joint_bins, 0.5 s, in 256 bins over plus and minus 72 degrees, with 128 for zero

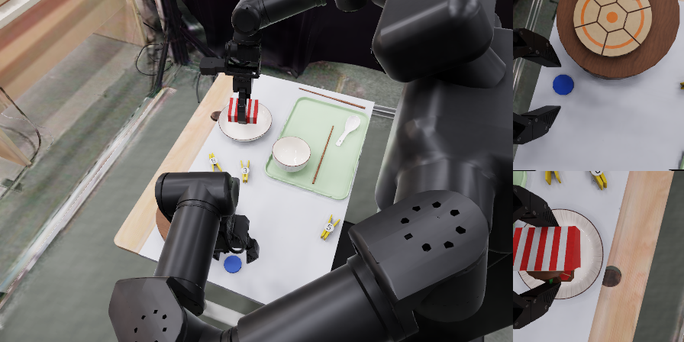R joints -75 -48 96 -68 -106 63 -17, 465 -339 50, 1 1 -100, 26 -97 0, 89. L joints -69 42 -91 -114 75 81 9, 305 131 54, 0 0 -100, -97 -26 0, 69. Camera 128 427 909, 21 -54 -82, -93 -36 0

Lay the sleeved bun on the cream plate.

133 133 131 135 135 121 136 246 119 127 116 129 135 120 131 162
